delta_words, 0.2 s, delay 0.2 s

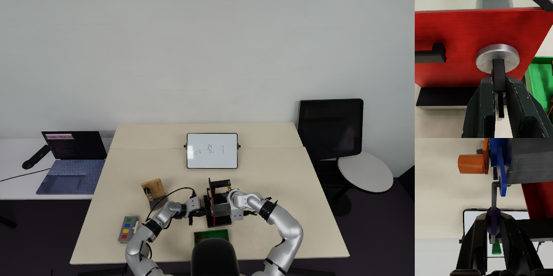R 94 860 421, -7 87 49, -99 -2 -10, 12. L -24 905 367, 86 49 12, 13 2 -99, 10. Camera 1009, -1 75 67, 100 2 0

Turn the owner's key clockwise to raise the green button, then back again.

R left 2 down 2 away 1 tipnear 3 ccw 2 tipright 1 close 12 L right 0 close 10
